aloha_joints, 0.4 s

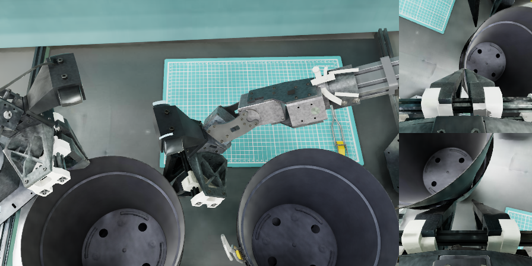R joints 1 16 6 33 31 -33, -70 76 158, -29 62 -73, 95 26 -16, 27. L joints -16 -34 35 7 65 -43, -55 209 244, -2 -42 -91, -91 -37 19, 1. Camera -275 16 767, 45 1 -89, -1 -100 -2
[-0.288, -0.597, 0.606, 0.122, 1.140, -0.750, 0.03, 0.014, 0.271, 0.110, 0.575, 0.539, -0.580, 0.48]

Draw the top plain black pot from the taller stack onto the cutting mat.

[-0.286, -0.590, 0.388, 0.112, 1.323, -0.725, 0.00, 0.017, 0.277, 0.104, 0.573, 0.541, -0.577, 0.50]
